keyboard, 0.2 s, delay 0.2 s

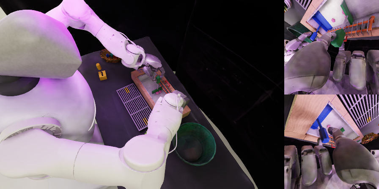R 158 780 428, -7 98 16, -88 1 -48, 34, tips -50 -74 199, -46 -116 198, -26 -77 97, -6 -79 92, 12 -86 83. L 90 764 579, 25 91 -34, 82 -1 58, 17, tips -44 83 193, -43 113 194, -27 81 94, -5 83 90, 13 89 80. Camera 891, 0 85 53, 100 0 0

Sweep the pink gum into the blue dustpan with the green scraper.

R> z3 L> d8 s14 k2 l1 x17
